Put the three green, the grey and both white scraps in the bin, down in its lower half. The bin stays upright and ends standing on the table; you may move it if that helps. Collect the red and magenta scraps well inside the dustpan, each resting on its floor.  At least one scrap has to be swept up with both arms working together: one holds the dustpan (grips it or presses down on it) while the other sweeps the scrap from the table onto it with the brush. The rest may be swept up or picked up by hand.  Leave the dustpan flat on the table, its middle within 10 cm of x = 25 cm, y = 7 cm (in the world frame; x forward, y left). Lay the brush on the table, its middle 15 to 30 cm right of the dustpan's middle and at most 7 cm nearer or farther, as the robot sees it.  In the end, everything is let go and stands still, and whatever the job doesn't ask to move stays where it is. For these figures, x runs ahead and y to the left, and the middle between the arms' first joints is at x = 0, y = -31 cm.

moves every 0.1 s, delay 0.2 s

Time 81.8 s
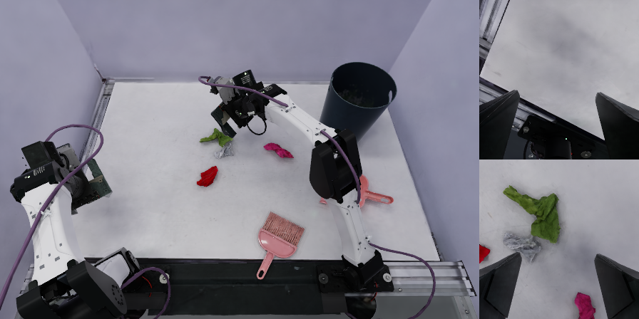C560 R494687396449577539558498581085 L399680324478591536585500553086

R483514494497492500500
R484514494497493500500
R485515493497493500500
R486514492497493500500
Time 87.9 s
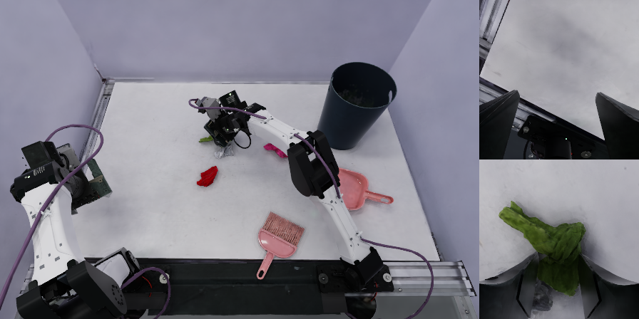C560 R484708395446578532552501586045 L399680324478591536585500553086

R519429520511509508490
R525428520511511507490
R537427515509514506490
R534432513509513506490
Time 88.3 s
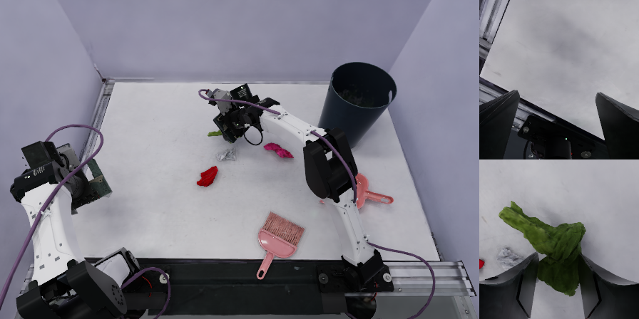C560 R492697396448576539560501580045 L399680324478591536585500553086

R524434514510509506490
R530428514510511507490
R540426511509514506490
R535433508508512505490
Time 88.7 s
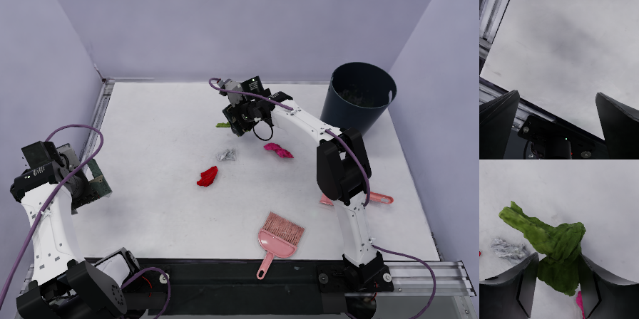C560 R500689398451574546568500573045 L399680324478591536585500553086

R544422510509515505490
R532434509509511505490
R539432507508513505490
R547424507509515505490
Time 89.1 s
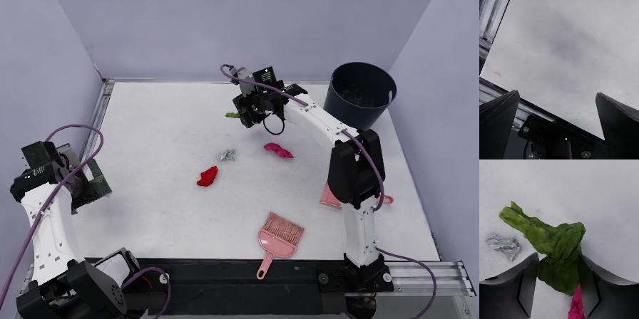C560 R510679399455573552576500565045 L399680324478591536585500553086

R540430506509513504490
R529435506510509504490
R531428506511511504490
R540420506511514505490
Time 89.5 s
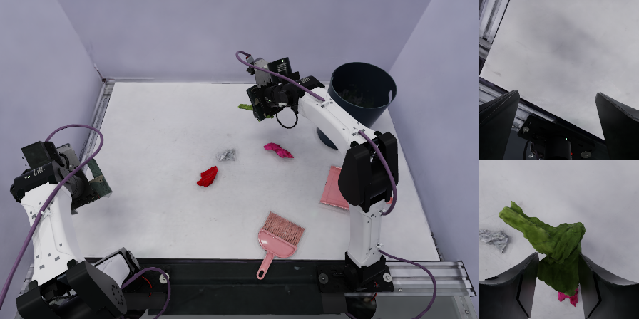C560 R521671400462573557583500555045 L399680324478591536585500553086

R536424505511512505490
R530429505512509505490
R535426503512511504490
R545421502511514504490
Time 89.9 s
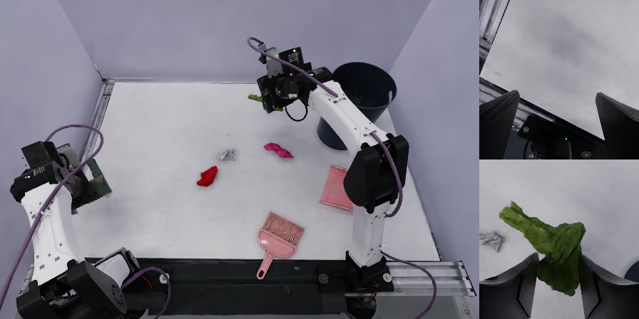C560 R528663402467571562588500547045 L399680324478591536585500553086

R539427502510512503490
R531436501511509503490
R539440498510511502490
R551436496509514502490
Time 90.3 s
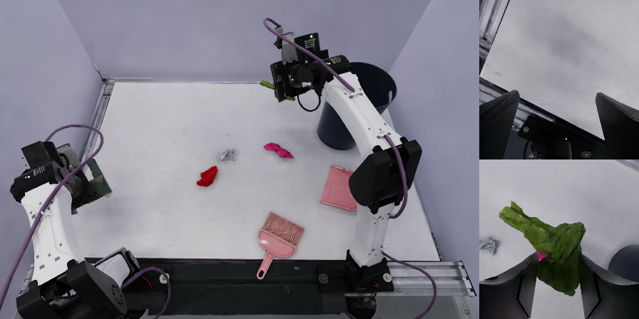C560 R537653404473569567593500538045 L399680324478591536585500553086

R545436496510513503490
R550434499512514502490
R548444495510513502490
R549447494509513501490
